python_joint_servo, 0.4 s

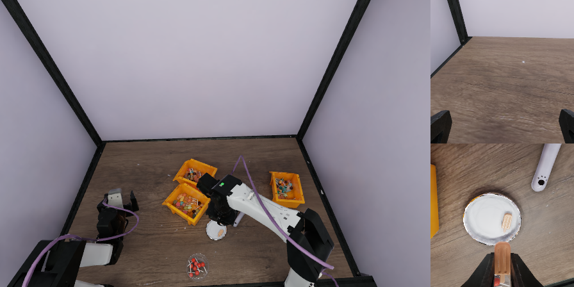R joints 44 101 82 -69 1 69, 237 -80 108, 2 1 -100, -43 -90 -2, 12. L joints -4 89 13 62 -15 -2, 361 330 97, 95 20 -23, 20 -98 -5, 87. Camera -55 -30 873, 66 -5 -75, -5 -100 1
right.servo_j([0.759, 1.756, 1.429, -1.206, 0.012, 1.205])
right.gripper.move(0.012)
left.servo_j([-0.073, 1.550, 0.220, 1.087, -0.270, -0.032])
left.gripper.move(0.087)

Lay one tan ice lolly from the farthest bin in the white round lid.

right.servo_j([0.804, 1.770, 1.439, -1.166, -0.004, 1.287])
right.gripper.move(0.009)
left.gripper.move(0.088)
